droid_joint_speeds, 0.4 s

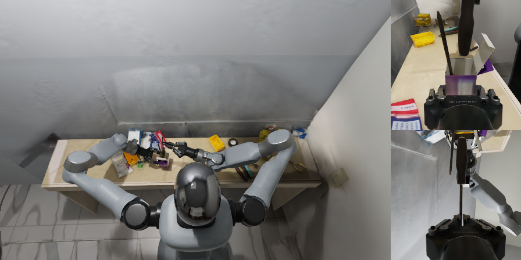R joints -148 -57 79 122 -109 -39 -21, 397 151 294, 34 93 10, -94 35 -3, 6. L joints 151 31 -72 -79 -66 -29 61, 416 184 53, -13 -84 -53, -99 16 0, 58. Camera -190 24 1324, 54 -4 -84, -4 -100 2

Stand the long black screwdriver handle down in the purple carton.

[-0.15, 0.04, 0.07, -0.04, -0.06, 0.07, 0.06, 0.98, 0.00, 0.00, 0.00, 0.00, 0.00, 0.00, 0.00, 0.53]
